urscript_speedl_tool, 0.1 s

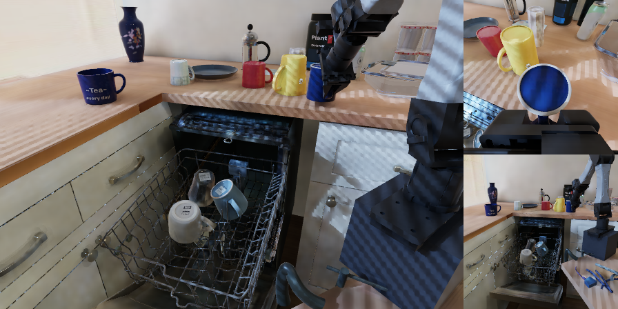R 267 216 754, 2 68 73, 100 -4 1, 13. Camera 261, 0 47 88, 100 0 0

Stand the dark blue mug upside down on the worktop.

speedl(in_tool([-0.031, 0.000, 0.038, 0.01, 0.02, 0.03]), a=5)
rq_move(255)
